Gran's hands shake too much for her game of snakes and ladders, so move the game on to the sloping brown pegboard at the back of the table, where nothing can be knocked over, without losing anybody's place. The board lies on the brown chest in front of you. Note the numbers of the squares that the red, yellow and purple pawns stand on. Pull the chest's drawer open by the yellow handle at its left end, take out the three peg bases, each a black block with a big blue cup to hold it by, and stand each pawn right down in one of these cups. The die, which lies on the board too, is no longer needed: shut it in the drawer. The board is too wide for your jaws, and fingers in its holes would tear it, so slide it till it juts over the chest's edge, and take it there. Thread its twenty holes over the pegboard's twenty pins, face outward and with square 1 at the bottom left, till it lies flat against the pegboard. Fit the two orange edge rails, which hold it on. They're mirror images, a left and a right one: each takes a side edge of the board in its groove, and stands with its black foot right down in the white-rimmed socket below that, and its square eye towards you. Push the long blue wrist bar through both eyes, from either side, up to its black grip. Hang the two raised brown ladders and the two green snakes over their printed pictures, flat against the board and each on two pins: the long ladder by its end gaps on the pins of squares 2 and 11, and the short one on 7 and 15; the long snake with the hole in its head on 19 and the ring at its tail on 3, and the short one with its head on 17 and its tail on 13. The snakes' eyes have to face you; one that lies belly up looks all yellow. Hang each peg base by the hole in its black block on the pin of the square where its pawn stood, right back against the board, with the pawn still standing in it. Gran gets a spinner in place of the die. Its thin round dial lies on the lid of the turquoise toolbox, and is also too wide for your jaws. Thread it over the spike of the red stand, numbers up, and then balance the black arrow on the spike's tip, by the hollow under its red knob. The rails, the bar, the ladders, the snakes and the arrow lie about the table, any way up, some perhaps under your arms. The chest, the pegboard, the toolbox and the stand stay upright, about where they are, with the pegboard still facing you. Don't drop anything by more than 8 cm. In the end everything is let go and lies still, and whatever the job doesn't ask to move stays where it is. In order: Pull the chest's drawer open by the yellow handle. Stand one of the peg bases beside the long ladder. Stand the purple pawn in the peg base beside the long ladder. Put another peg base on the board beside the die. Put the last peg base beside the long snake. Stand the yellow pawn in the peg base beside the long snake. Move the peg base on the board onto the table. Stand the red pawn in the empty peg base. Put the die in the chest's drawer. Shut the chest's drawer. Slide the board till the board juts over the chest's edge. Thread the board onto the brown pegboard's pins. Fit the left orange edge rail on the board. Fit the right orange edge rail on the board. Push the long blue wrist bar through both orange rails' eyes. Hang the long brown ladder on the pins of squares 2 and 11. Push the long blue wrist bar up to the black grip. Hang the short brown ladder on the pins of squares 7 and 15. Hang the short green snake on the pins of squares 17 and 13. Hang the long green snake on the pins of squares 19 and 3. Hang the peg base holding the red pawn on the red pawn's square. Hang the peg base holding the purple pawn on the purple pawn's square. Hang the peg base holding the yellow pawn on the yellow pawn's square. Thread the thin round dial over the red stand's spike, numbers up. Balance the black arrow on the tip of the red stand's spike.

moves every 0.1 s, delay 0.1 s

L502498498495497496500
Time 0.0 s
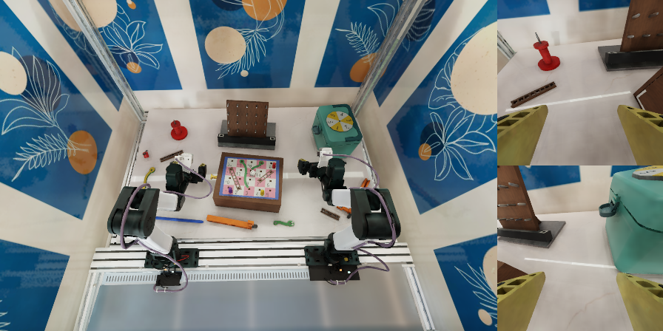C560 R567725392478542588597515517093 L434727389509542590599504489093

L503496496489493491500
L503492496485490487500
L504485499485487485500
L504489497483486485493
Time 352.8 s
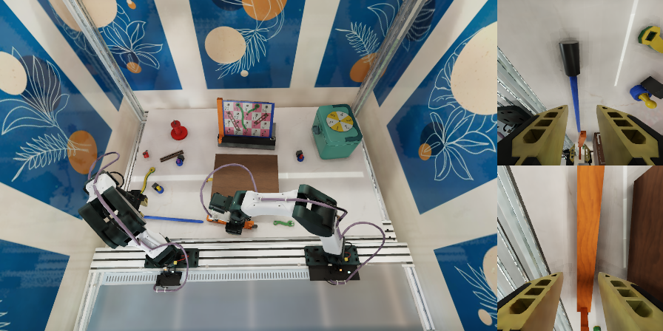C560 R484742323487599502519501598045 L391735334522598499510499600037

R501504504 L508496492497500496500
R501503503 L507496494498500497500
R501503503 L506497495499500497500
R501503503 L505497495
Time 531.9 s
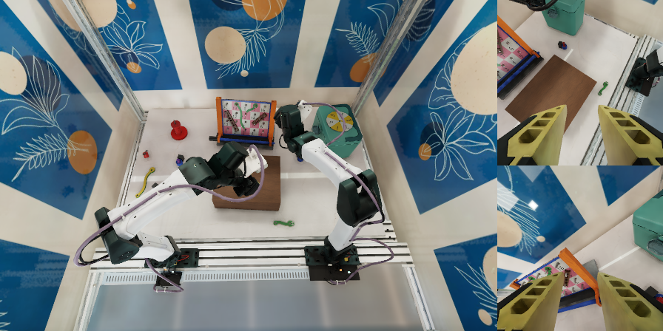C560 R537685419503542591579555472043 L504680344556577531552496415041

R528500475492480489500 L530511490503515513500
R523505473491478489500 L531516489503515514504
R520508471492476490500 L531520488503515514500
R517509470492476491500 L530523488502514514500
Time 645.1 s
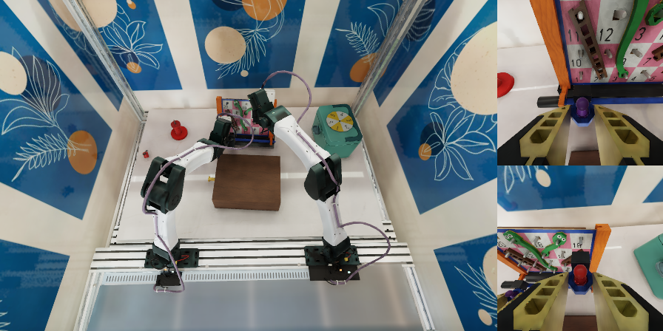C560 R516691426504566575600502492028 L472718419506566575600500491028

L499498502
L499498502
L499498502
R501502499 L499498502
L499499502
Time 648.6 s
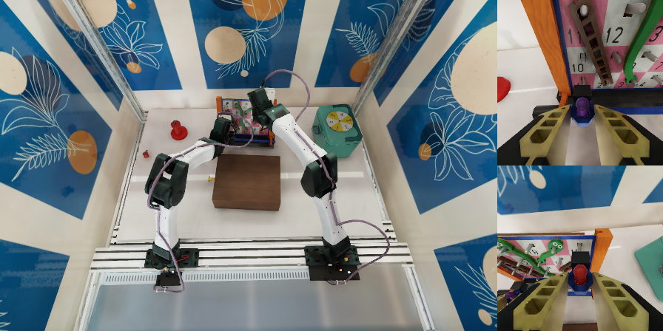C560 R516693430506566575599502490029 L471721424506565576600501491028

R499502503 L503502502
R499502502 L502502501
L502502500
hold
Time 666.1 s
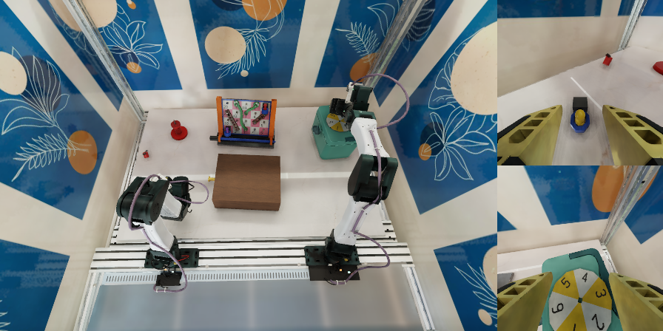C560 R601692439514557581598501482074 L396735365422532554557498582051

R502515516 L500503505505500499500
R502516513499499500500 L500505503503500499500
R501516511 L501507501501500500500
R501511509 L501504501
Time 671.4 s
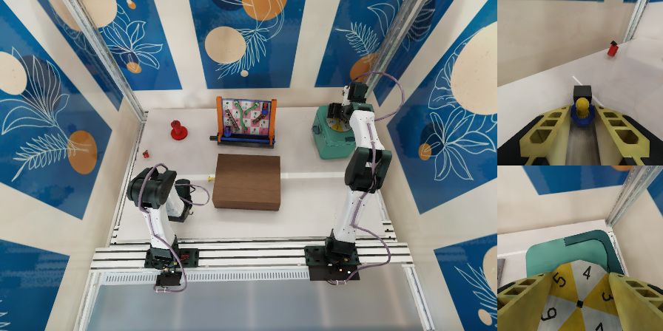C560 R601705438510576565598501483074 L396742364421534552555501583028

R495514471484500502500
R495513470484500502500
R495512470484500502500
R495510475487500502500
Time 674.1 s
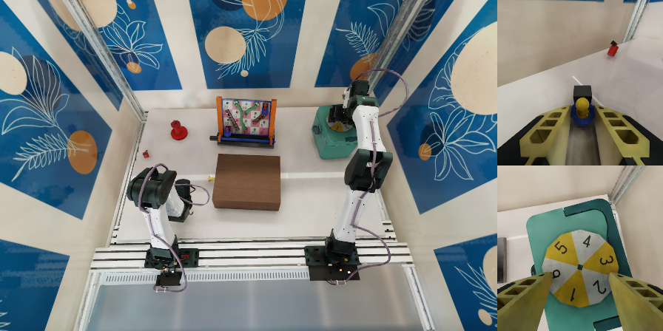C560 R600704427508587549599501483074 L396742364421534552555501583029

R505478535519500497500
R506475538521500497500
R506474540522500496500
R506474541522500496500
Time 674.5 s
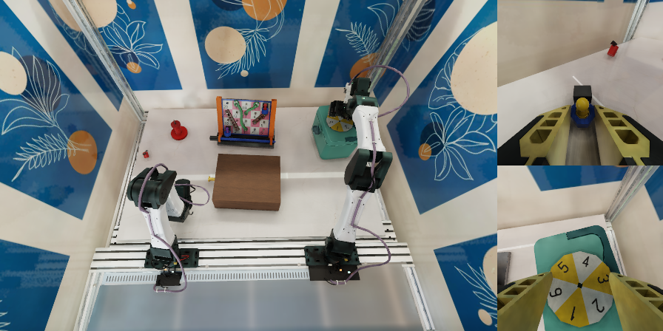C560 R601699436510578562599501483074 L396742364421534552555501583029

R505490535515500498500
R504503529509500499500
R502510518503500499500
R501512508500500500500
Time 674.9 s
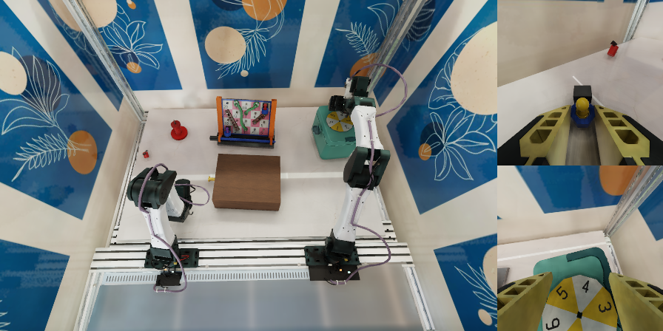C560 R602699444511571569599501483074 L396742364421534552555501583029

R500504504
R500501502501500500500
R499504501499500500500
R500504501
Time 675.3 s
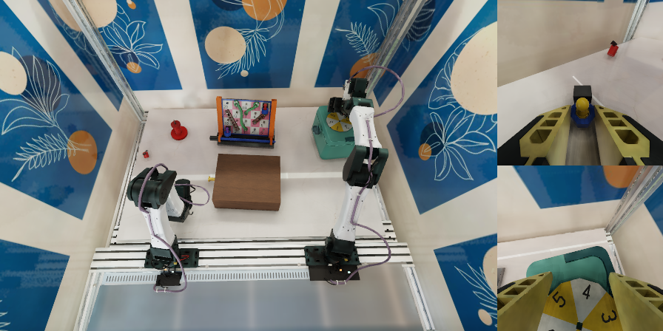C560 R602703445511572568599501483074 L396742364421534552555501583029

R499507500
R499508498497500500500
R499509497497501501500
R499511496496500501500
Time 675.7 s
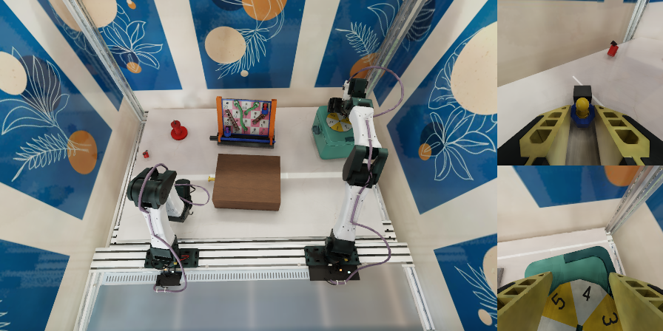C560 R603704445511573568599501483074 L396742364421534552555501583029

R499512496496500501500
R499512495495500501500
R499510496496501501500
R499508496497500501500
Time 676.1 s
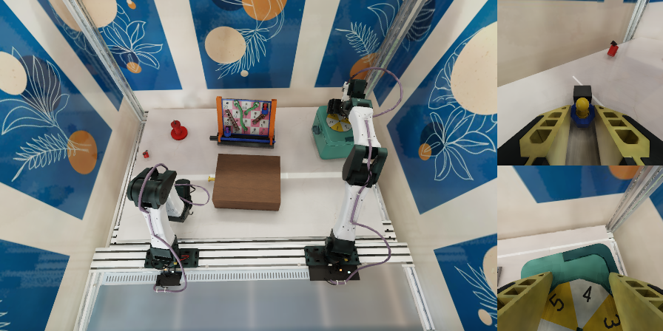C560 R602706445511575566599501483074 L396742364421534552555501583029

R499504497
R499503497
R499503497
R499503497
R499503497
R499503497
R499503497
R499503497
R499503497
R499503497
R499503497
R499504495497501500500
R498505492495501501500
R498505490494501501500
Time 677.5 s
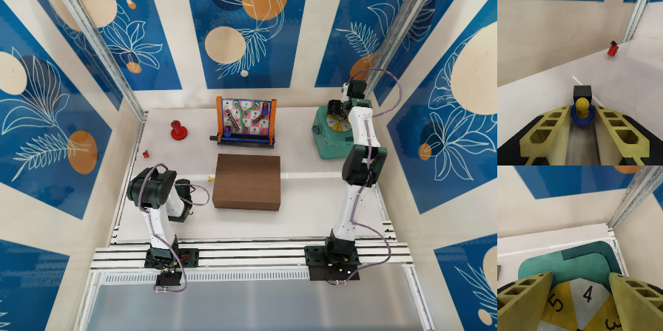C560 R602707444510576565599501483074 L396742364421534552555501583029

R498504489494501501500
R498503489494501501500
R497504488493500501500
R497505486492501501500
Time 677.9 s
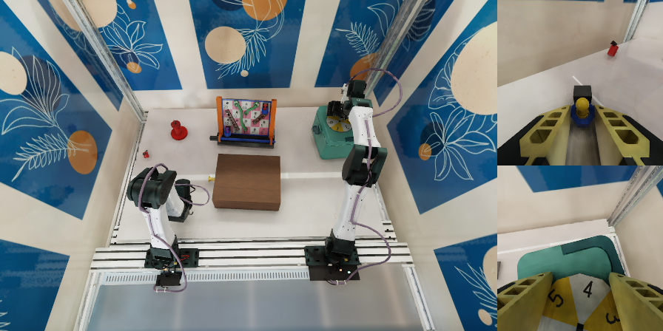C560 R602708442510578562599501483074 L396742364421534552555501583029

R497507486492501501500
R497507485491500501500
R497507483491501501500
R496507481490501501500
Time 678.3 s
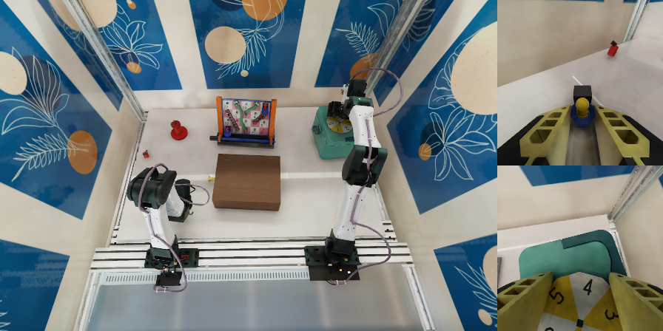C560 R602708440509581559599501483074 L396742364421534552555501583029

R496507481490500501500
R496507478488501502500
R496507476487501502500
R496507476488500502500
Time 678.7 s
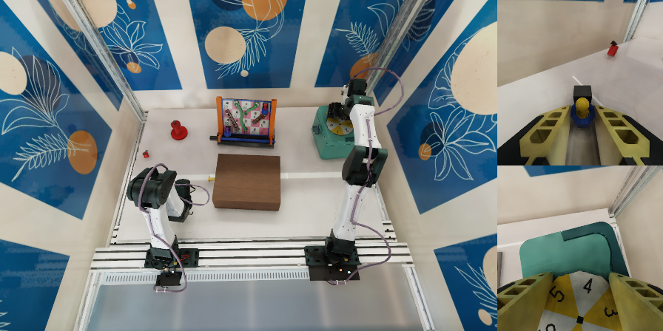C560 R601707437509584554599501483074 L396742364421534552555501583029

R496507478488500502500
R496507479489500502500
R496506477488500502500
R496507478489500502500
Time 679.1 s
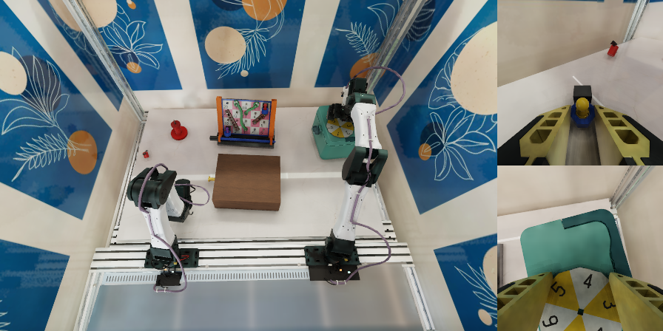C560 R600707433508587548599501483074 L396742364421534552555501583029

R496507478489500501500
R497506483491500501500
R497506482491500501500
R497506482491500501500
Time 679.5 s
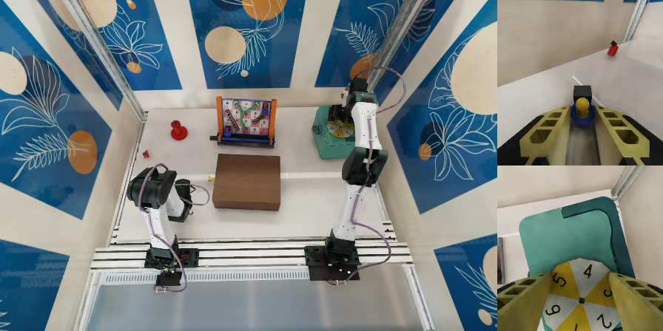C560 R600707429507590543599501483074 L396742364421534552555501583029

R497506484492500501500
R497504483492500501500
R497503482491500501500
R497502482492500501500
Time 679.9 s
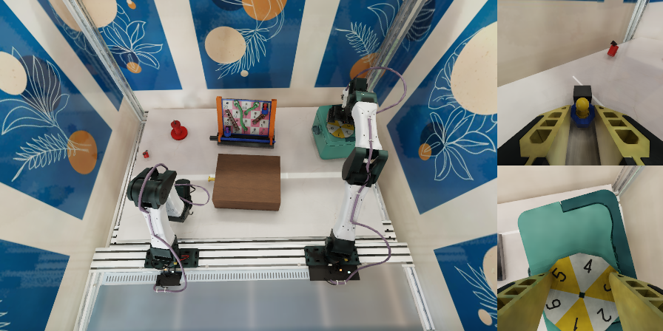C560 R599707427506591540599501483074 L396742364421534552555501583029

R497502485493500501500
R498503489495500500500
R499502492496500500500
R499502492496500500500
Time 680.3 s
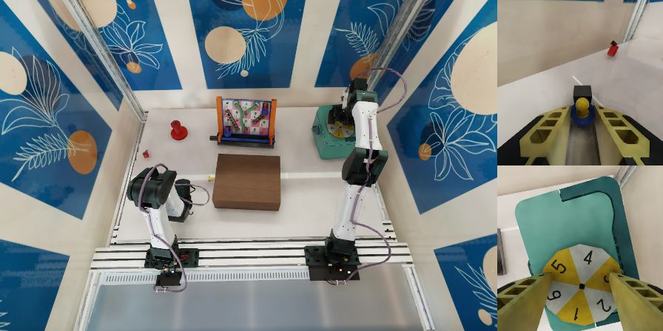C560 R599707425506593537599501483074 L396742364421534552555501583029

R499502492496500500500
R499502492496500500500
R499502493496500500500
R499502493497500500500
R499502494497500500500
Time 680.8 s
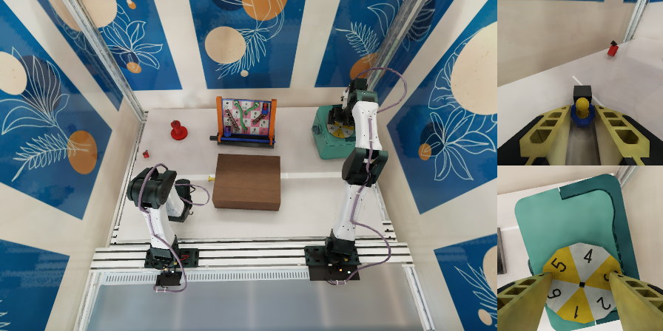C560 R599707424506593536599501483074 L396742364421534552555501583028

R499503494497500500500
R499503494497500500500
R499503494497500500500
R499502494497500500500
R499503494497500500500
R499502495
R499502495
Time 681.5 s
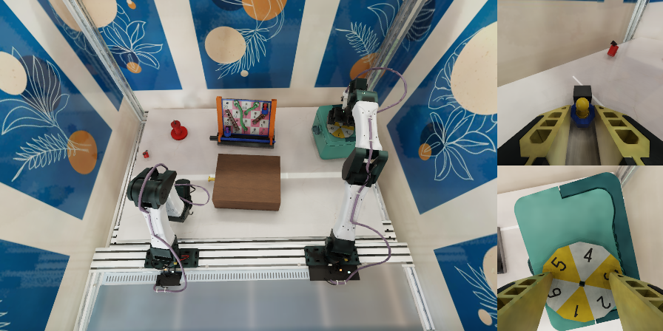C560 R599707424506593536599501483074 L396742364421534552555501583028

R499502495
R499502496
R499502496
R499502496
R499502496
R499502496
R499502496
R499502496
R499501496
R499502496
R499502496
R499503495497500500500
R499505494496500500500
R498505491495500500500
R498504489494500500500
R498504487493500501500
R497504485493500501500
R498505486493500501500
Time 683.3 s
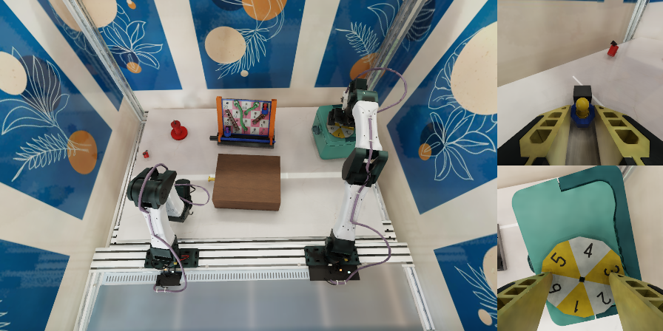C560 R599707422505594533599501483074 L396742364421534552555501583028

R498505486493500501500
R497504484492500501500
R497504482491500501500
R497504482491500501500
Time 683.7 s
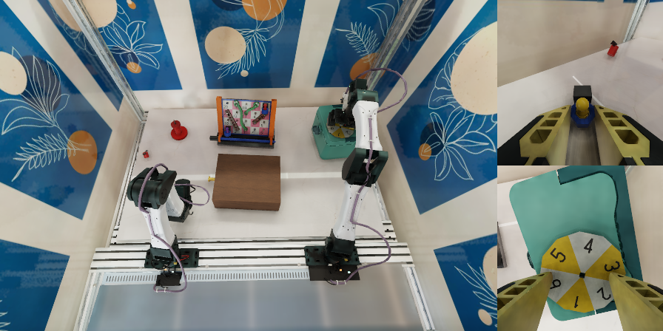C560 R598707420505595530598501483074 L396742364421534552555501583028

R497504484492500501500
R498504485493500501500
R498504485493500501500
R498504486493500501500
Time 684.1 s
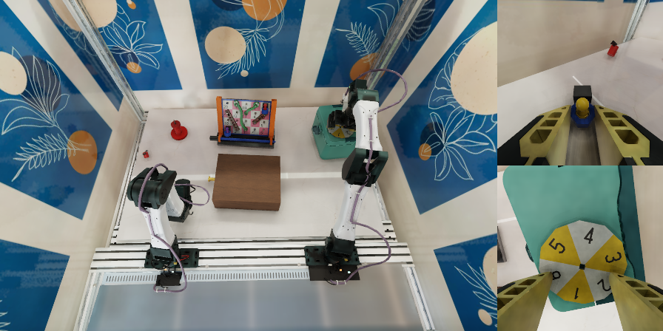C560 R598707418504596527598501483074 L396742364421534552555501583028

R498504486493500501500
R498504487493500500500
R498504490495500500500
R499504492496500500500
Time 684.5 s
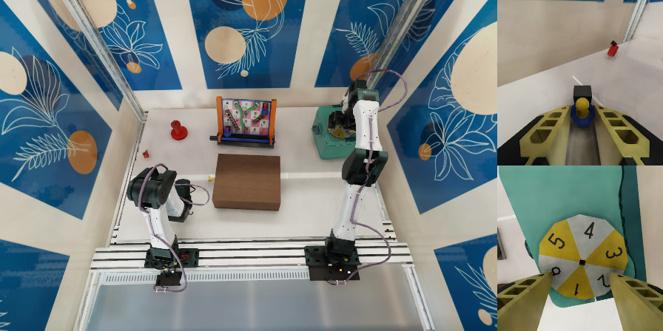C560 R598707416504597524598501483074 L396742364421534552555501583028

R499504493496500500500
R499504493496500500500
R499504493496500500500
R499504493496500500500
R499504493496500500500
R499503493496500500500
R499503493496500500500
R499503495497500500500
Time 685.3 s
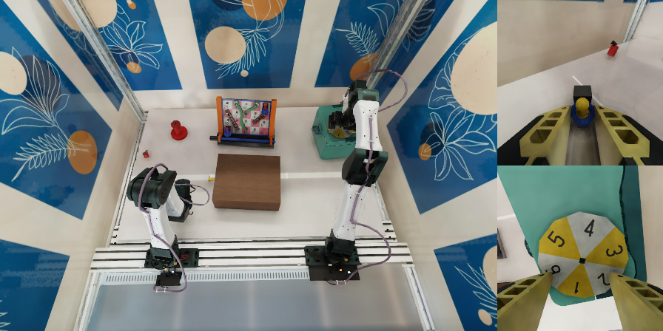C560 R597707415503597523598501483074 L396742364421534552555501583028

R500503497
R500503498
R500503498
R500503498
R500503498
R500503498
R500503498
R500503498
R500503498
R500503498
R502499510504500499500
R504496522510500498500
R505491534516500497500
R507487544520500496500
